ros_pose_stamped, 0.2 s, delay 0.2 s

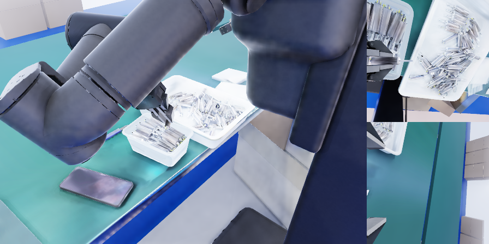R 360 -321 219, 79 23 -57, 28 -96 -1, 107. L 225 119 114, -17 -49 -85, -88 -32 36, 14. Camera -250 588 571, 54 -61 -58, -75 -66 0
right_pose: {position: {x: 0.3599, y: -0.3210, z: 0.2185}, orientation: {x: -0.878, y: -0.122, z: -0.458, w: 0.069}}
right_gripper: {position: 0.1066}
left_pose: {position: {x: 0.2246, y: 0.1192, z: 0.1140}, orientation: {x: 0.809, y: -0.521, z: 0.063, w: 0.265}}
left_gripper: {position: 0.0140}

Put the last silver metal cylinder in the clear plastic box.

left_pose: {position: {x: 0.2128, y: 0.1302, z: 0.1143}, orientation: {x: 0.886, y: -0.388, z: 0.070, w: 0.245}}
left_gripper: {position: 0.0000}
